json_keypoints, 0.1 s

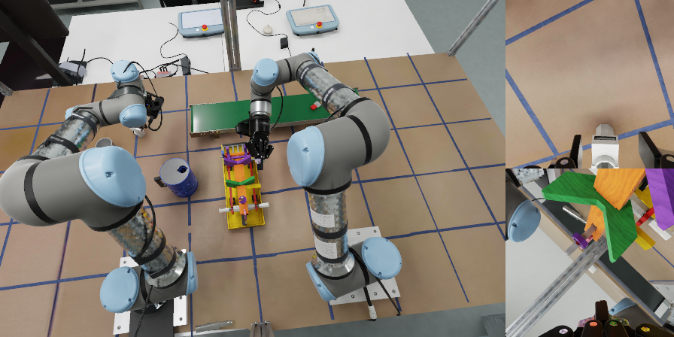R 337 -62 220, -95 11 -30, 14 -70 -70, 0. L 640 375 148, 13 15 -98, -93 35 -7, 53. Camera -36 -11 1019, 42 -3 -91, -11 -99 -2
{"right": {"points": [450.8, -74.3, 255.7, 335.5, -54.4, 227.3, 338.3, -68.7, 213.0]}, "left": {"points": [624.5, 357.0, 265.3, 605.5, 388.1, 145.2, 674.0, 362.2, 150.1]}}

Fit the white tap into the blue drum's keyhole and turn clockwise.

{"right": {"points": [450.9, -74.3, 255.6, 335.5, -54.5, 227.3, 338.3, -68.5, 213.2]}, "left": {"points": [657.2, 407.9, 241.6, 635.1, 450.9, 125.7, 703.1, 422.2, 125.6]}}
